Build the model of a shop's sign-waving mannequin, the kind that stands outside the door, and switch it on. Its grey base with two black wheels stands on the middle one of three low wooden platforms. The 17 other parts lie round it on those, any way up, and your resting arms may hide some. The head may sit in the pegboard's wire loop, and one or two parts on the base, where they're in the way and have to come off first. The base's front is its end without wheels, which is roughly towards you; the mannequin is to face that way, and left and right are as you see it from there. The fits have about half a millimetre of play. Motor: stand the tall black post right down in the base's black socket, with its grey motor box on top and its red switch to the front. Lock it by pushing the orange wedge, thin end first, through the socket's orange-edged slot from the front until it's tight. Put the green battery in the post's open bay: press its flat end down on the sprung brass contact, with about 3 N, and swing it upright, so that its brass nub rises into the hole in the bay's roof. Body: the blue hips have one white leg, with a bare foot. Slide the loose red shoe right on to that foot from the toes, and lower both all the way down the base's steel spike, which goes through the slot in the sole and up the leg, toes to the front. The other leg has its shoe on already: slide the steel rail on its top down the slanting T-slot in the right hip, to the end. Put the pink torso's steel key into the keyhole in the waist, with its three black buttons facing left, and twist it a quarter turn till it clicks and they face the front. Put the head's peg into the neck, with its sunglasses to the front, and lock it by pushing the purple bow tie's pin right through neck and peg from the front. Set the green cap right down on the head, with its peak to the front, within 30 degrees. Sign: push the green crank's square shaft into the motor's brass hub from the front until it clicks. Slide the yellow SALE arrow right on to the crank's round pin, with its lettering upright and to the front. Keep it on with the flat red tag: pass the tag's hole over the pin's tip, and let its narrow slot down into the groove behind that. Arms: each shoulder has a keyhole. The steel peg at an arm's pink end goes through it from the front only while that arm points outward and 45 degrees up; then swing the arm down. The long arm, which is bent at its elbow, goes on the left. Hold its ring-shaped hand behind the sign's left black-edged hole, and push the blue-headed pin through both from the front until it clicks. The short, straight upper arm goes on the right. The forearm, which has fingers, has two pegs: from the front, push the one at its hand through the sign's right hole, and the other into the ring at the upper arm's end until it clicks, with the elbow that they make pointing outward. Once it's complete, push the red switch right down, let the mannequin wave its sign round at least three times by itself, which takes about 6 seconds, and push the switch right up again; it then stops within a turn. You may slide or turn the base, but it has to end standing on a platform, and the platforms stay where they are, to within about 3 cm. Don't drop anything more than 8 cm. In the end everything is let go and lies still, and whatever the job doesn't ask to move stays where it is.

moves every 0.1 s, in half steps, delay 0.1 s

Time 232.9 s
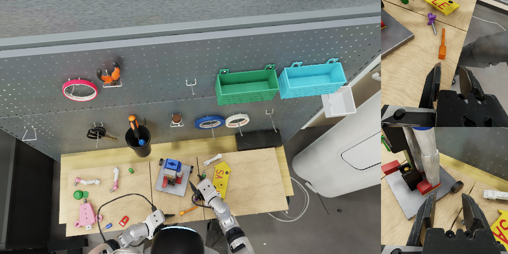C569 R502789306444542572579502561037e542750236 L487800268582549531537497407028e427745233

L493492522506494499500
L506500529506496499500
L517506532506496499500
L520512530
L516514523
L510512520
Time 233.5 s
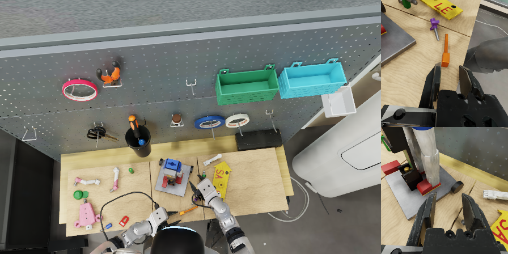C569 R502789306444542572579502561037e542750236 L490801272582547533539497408028e429747235

L507508519
L507506519
L510506520
L510506520
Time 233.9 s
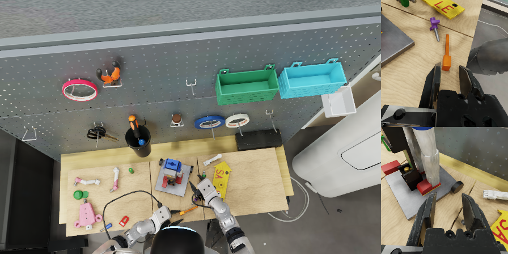C569 R502789306444542572579502561037e542750236 L493803273582547533539497408028e431748236

L507506519
L502502517
L498500514
L497498513
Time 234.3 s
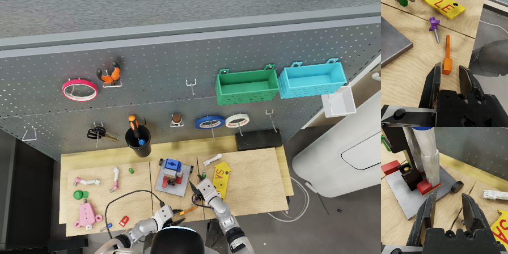C569 R502789306444542572579502561037e542750236 L494804273582548533539497408028e433749236

L497496513
L497496513
L497496513
L497498513
L497498513
L497498513
L497498513
L497498511
L498496510
L498496510
L498498510
L498498510
L498498510
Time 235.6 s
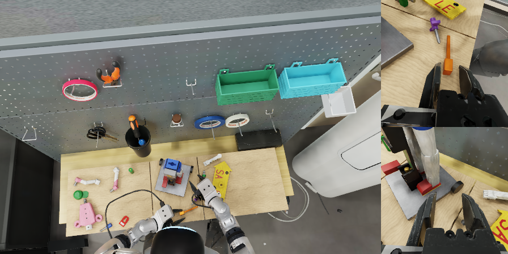C569 R502789306444542572579502561037e542750236 L494804274581548533538498408027e433749237

L498496510
L498498510
L498498510
L497496513
L497494515
L497494515
L497494513
L498496510503498501472
L498496510503498501472
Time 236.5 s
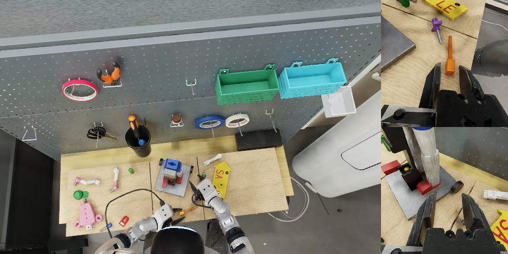C569 R502789306444542572579502561037e542750236 L494804274581548533538499408015e433749237

L498496510502498499485
L498496510502498499488
L498496510502498499489
L498496510502498499489
L498482505
L499470503
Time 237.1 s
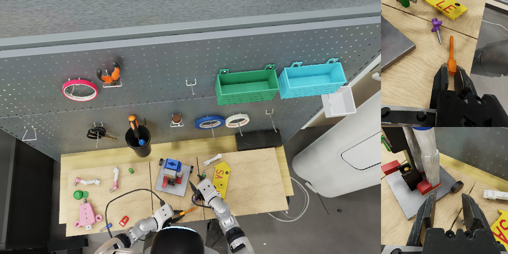C569 R502789306444542572579502561037e542750236 L493804274581549533538499408011e432748237

L502446504
L504430507
L503444510
L505466509
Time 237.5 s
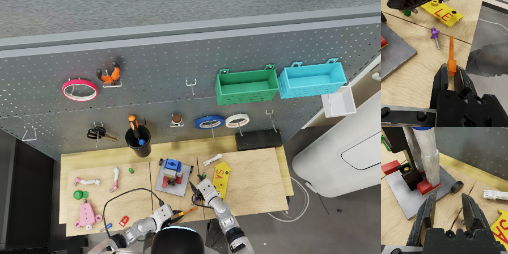C569 R502789306444542572579502561037e542750236 L493795274581549533538500407011e428745236

L503486510
L498492510
L497494508
L497494508
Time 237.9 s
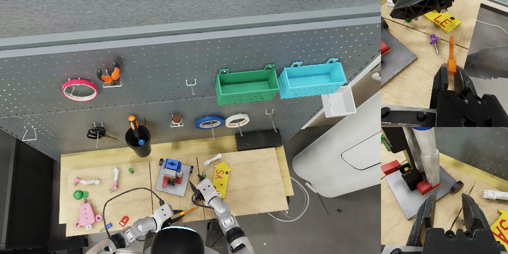C569 R502789306444542572579502561037e542750236 L494794274581549533538499408011e427745236

L498494510
L498494510
L498494510
L498494510
L498494510
L499494507
L500496504
L499496503
L501496502
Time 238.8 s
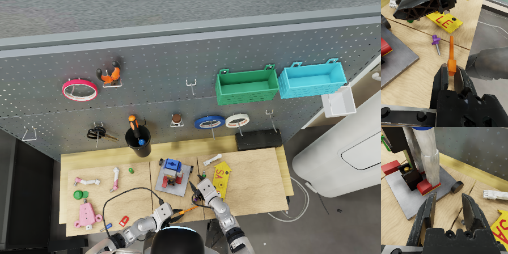C569 R502789306444542572579502561037e542750236 L493794275581548534539499408012e427745235

L501496502
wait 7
L489500497499482498490
L478500493497464495490
L467498497495444491490
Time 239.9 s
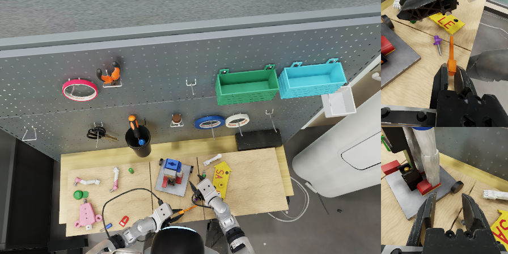C569 R502789306444542572579502561037e542750236 L492794274578548541547498412012e427744232

L461494507497434490490
L458500524499428494490
L455508535499428498490
L453516540499428503490
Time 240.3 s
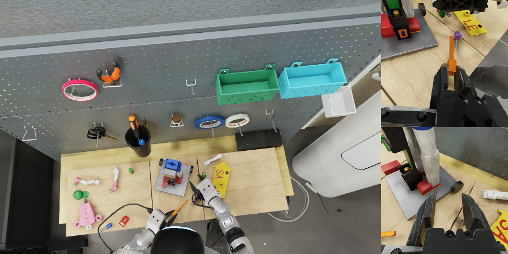C569 R502789306444542572579502561037e542750236 L485794278557545569579494439012e429745223

L450524537497426506490
L457526527495440507490
L464524518495454507490
L479518504496476505490
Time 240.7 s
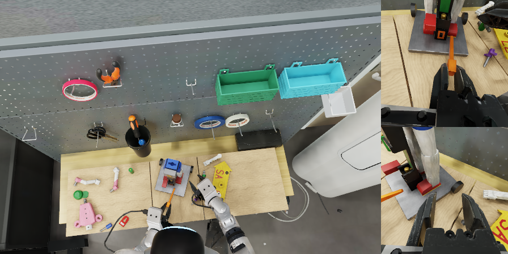C569 R502789306444542572579502561037e542750236 L477796285525547585596496473012e436749220

L493512495496490502490
L500508491
L504504491
L506504490
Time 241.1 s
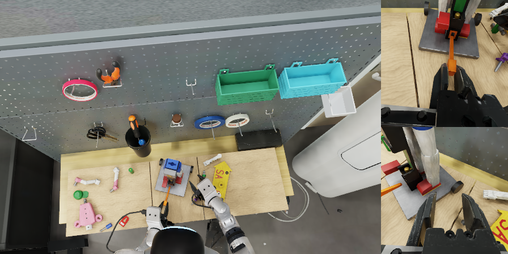C569 R502789306444542572579502561037e542750236 L475798285520548585598497479012e437749219

L506504490
L506504490
L507504492
L507504492
L507504492
L507504492
L507504492
L507504492
L507504492
L505504493
L505504493
L506506490495502498490
L510508488491502496490
L511508490491502496490
L508502494
L506502495
L506500495
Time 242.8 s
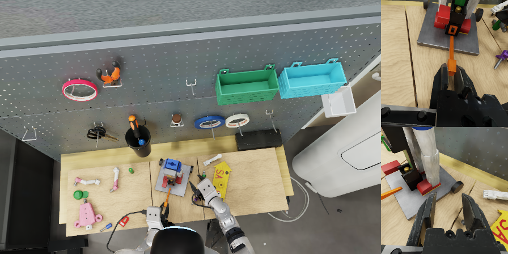C569 R502789306444542572579502561037e542750236 L476798285521550584598494479012e438749219

L504500495
L504500495
L504500495
L504502495
L504502495
L504502495
L503502496
L503502496
L503500496
L503500496
L503500496
L503502496
L503502496
hold
L502500504
L501498511502500499490
L502500512
L503498514
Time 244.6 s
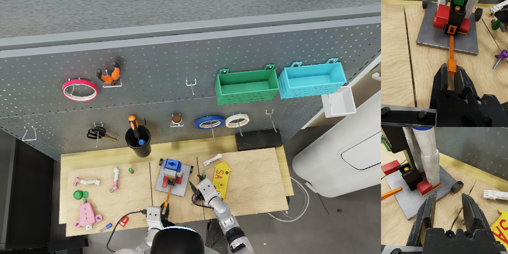C569 R502789306444542572579502561037e542750236 L476798285522550584597494478012e438749219

L501500511
L501500506
hold
hold
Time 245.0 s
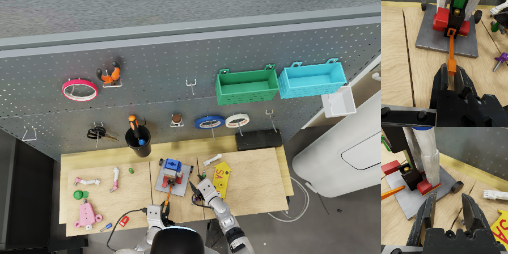C569 R502789306444542572579502561037e542750236 L476799286522551583597494478012e438750220

hold
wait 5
L496500502
L496500505503500501490
L497500504
